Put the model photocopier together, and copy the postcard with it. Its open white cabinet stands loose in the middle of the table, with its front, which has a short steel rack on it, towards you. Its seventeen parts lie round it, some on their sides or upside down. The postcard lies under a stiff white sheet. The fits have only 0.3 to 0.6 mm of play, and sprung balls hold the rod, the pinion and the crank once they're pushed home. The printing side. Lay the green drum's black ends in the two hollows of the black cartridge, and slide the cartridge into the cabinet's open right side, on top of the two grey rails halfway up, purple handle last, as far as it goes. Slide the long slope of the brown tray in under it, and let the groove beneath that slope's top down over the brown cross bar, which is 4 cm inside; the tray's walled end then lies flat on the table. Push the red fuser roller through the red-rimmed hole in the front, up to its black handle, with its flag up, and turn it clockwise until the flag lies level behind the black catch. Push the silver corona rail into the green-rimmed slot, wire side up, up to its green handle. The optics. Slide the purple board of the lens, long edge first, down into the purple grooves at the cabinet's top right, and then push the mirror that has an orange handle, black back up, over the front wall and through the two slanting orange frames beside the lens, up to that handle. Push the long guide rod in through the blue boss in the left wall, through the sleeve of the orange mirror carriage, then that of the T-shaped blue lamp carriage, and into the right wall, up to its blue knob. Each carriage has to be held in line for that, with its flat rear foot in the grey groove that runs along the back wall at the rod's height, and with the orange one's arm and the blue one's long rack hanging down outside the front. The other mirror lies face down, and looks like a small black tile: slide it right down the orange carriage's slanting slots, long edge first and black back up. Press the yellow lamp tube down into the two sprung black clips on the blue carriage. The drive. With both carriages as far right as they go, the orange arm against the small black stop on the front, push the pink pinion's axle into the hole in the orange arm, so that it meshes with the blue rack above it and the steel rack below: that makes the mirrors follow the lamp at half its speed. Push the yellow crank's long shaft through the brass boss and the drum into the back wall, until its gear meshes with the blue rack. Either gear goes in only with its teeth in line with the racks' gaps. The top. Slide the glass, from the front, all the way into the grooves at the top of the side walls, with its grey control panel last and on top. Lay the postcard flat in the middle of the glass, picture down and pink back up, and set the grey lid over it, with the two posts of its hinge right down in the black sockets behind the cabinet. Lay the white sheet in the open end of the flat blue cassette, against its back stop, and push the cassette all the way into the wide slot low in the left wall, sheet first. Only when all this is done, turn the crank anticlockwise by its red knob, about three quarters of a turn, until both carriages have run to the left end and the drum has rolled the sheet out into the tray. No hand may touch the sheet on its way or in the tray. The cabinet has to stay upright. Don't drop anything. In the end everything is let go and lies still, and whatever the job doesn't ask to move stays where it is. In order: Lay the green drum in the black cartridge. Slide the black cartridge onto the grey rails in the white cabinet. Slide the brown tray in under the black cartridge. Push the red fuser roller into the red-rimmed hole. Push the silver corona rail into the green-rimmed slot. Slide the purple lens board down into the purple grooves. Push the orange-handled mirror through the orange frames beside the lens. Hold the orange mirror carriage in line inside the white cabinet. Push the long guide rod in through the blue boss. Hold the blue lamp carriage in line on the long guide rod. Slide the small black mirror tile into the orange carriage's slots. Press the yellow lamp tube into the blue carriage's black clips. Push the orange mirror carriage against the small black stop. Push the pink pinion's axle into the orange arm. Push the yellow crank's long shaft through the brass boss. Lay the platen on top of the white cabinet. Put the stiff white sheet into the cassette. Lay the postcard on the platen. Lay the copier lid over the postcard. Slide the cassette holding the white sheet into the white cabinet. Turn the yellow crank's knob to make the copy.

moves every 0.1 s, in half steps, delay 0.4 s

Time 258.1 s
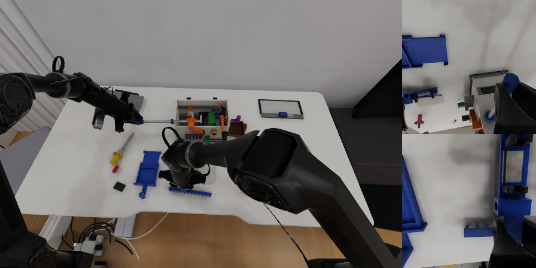C556 R484663304500600498599500488020 L444642355547587512499487599014

R539374556508494496490
R547378568510492496490
R552388584514490497490
R557398595518488497490
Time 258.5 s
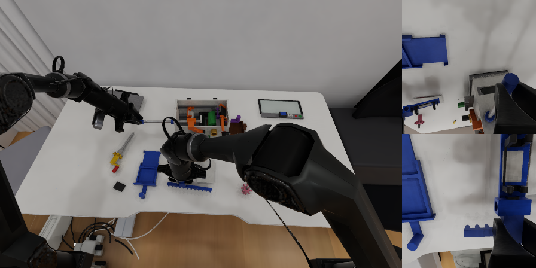C556 R485653307498600500599502489020 L444642355547587512499487599014

R555440594518488497490
R550478588516490497490
R546504580514490497490
R529508557512492497490
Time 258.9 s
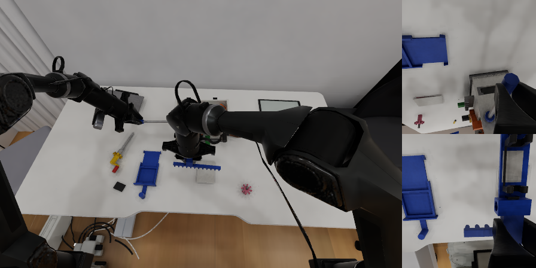C556 R492633320499600505600501494020 L444642355547587512499487599014

R523522553512492499490
R518528551512494499490
R516532549512494499490
R516528545510494500490
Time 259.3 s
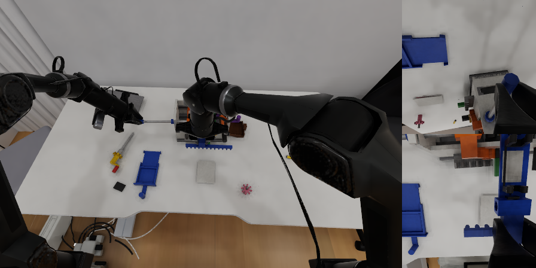C556 R501632332501599510600499499020 L444642355547587512499487599014

R512518537508496500490
R506510536508496502490
R500502534506498502490
R498500534506498502490
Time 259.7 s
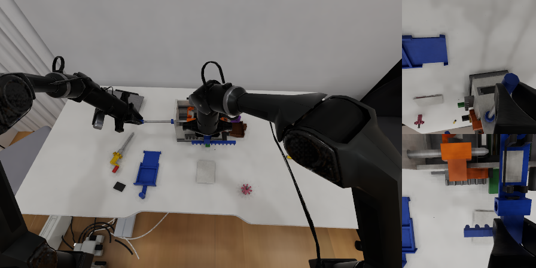C556 R505638338501599514600499502020 L444642355547587512499487599014

R497498530
R499498524
R501498522
R501498522
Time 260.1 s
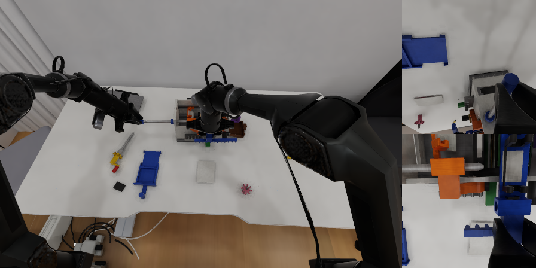C556 R506641343500599515600499503020 L444642355547587512499487599014

R501498516
R500496510
R500494504
R500494504
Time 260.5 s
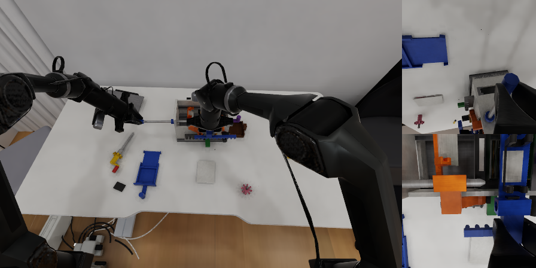C556 R505642346500599517600500504020 L444642355547587512499487599014

R498494504
R498494504
R500496502
hold
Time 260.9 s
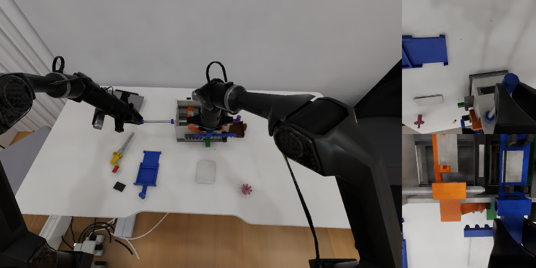C556 R506642347500599517600500504020 L444642355547587512499487599014

hold
R504502502
R508506506
R508508506
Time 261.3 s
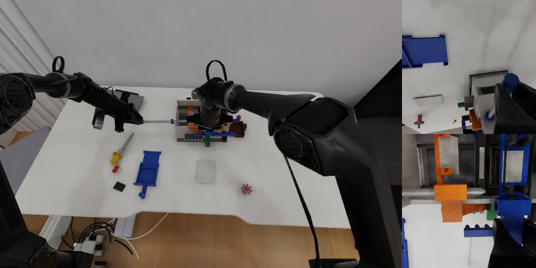C556 R505641348500598517600500504020 L444642355547587512499487599014

R506508508
R502506510
R500502508
R500500504
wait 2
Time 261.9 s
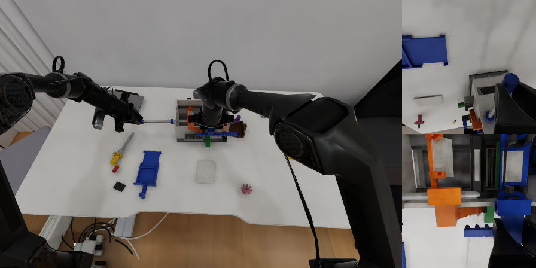C556 R507642349500599517600499503020 L444642355547587512499487599014

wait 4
R496502500
R496502500
R496502500
hold
hold
hold
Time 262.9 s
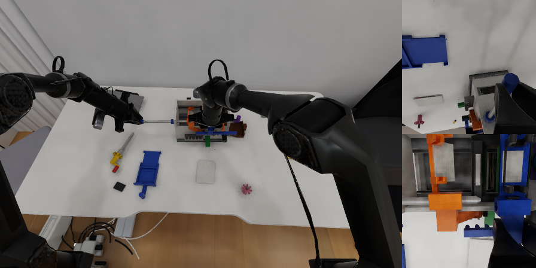C556 R507643350500598517600500503020 L444642355547587512499487599014

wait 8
R500500506
R503500512
R502500510
R502500506
R502500504
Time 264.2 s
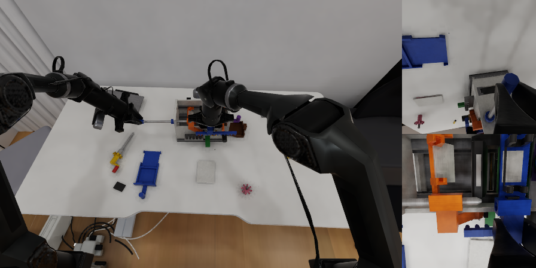C556 R506643350500598517600500503020 L444642355547587512499487599014

R502500504
R502500504
hold
hold
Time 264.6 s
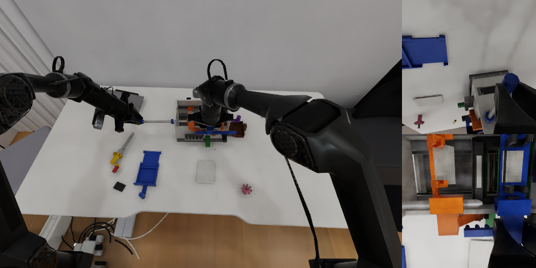C556 R506643350500599517600499503020 L444642355547587512499487599014

hold
hold
hold
R500498502
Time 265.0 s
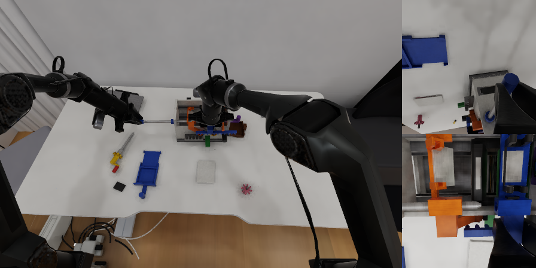C556 R507643351500599517600499503020 L444642355547587512499487599014

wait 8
L510500500
L518500499
L522500499
L526500499
L530500499
L530500499
L530500499
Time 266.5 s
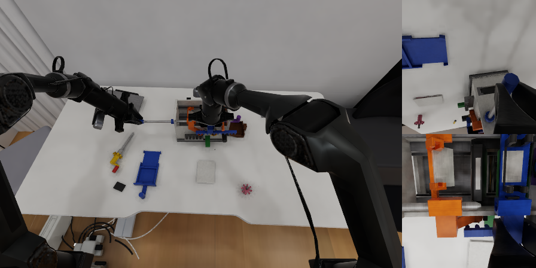C556 R507643351500599517600499503020 L444642355547587512499487599014

L530500497
L524498497
L518498497
L514498497
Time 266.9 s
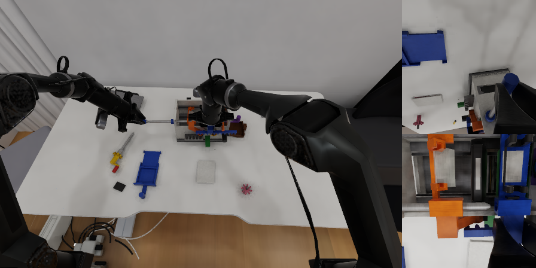C556 R507643351500599517600499503020 L447642356547588512500486599014

L514498497
L514498497
L514498497
L512498497
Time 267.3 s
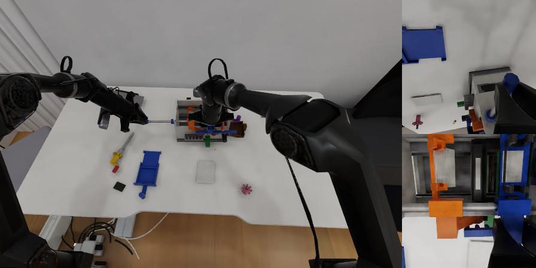C556 R507643351500599517600499503020 L448642356547588512500486599014

L508498498
L508498498
L508498498
L506500498
L506500500
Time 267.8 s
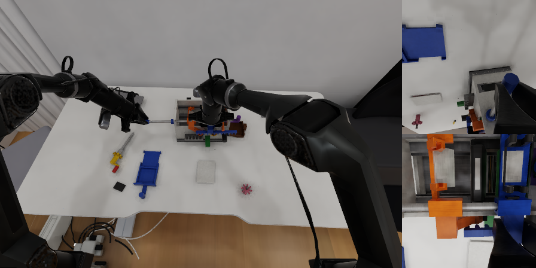C556 R507643351500599517600499503020 L449642356547588512499487599014

L504500500
hold
R496500498 L520500501
R496502498 L538500504500502500490
L552500504
R496502500 L562500501
R492502500 L554500501
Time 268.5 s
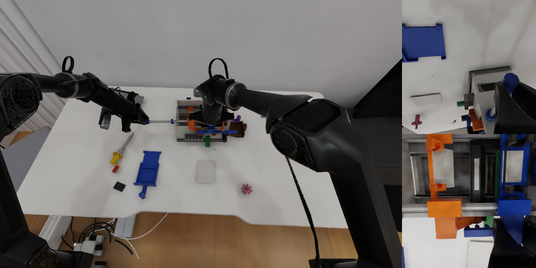C556 R507643351500599516600499503020 L449642356546588512499486599014

R492502500 L562500501
R494502500 L562500501
L538500504
L514502503
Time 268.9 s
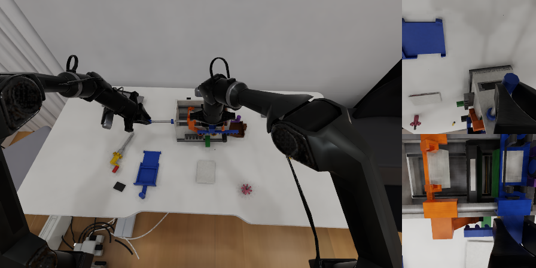C556 R508643351501599516600499503020 L452642356545589512499487599014

L510502504
L510500504
L514502503
L516502505
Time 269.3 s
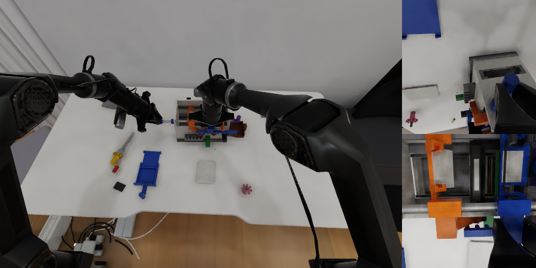C556 R507643351500599517600499503020 L461642356546588513500486599014

L516502503
L510500504
L504502504
L498502504
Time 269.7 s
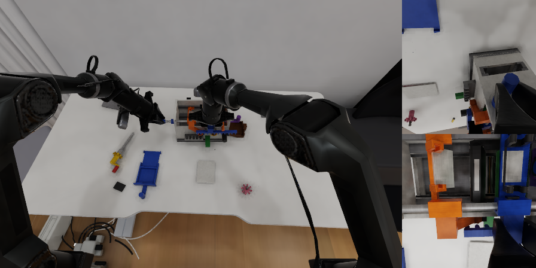C556 R507643351500599517600499503020 L464642356546588513499486599014

L494502504
L494502504
L494502504
L494502504
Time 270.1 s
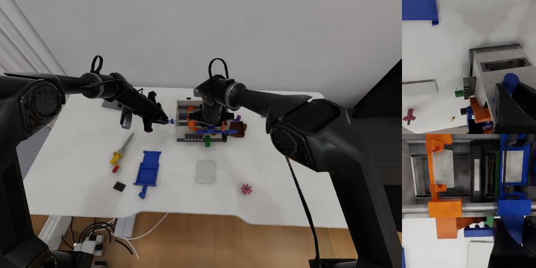C556 R507643351500599517600499503020 L466642356546588513499486599014

L494502504
L494500504
L494502502
L494502502
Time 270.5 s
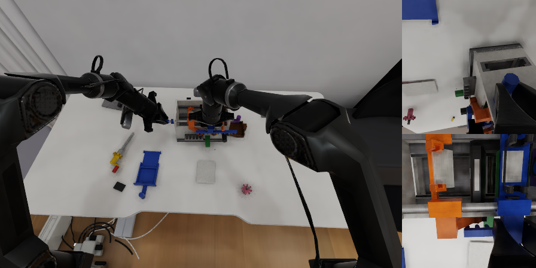C556 R507643351500599517600499503020 L466642356546588512499486599013

L494500502
L494500502
L494500502
L496500502
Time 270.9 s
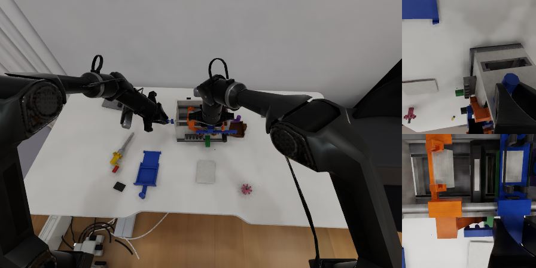C556 R507643351500599517600499503020 L466642356547588512500487599013

L496500502
L496500502
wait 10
L506500500
L512500499
L510500502
L514502501
L520502501
L520500501
L520502501
L520502501
L518502501
L518500501
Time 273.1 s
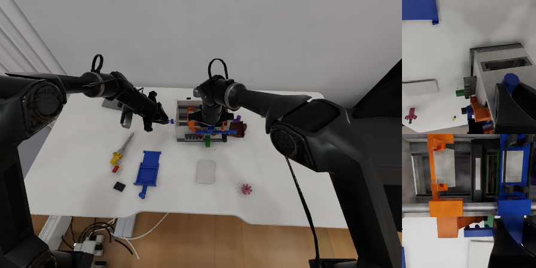C556 R507643351500599517600499503020 L467642356546588511501487599013

L518502501
L516502501
L510500502
L506500502
